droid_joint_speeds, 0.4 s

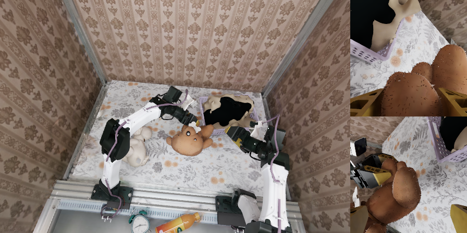R joints -14 54 52 -47 -51 26, 257 -237 255, 59 64 -49, -2 -59 -81, 82. L joints -33 116 99 -35 47 -4, 352 -74 197, -7 -84 -54, -70 -35 62, 49. Camera -115 -4 962, 54 3 -84, 9 -100 1

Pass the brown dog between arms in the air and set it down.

[0.14, 0.00, -0.03, 0.05, 0.00, 0.06, 0.17, 0.00, 0.01, 0.01, -0.02, 0.00, 0.02, 0.60]
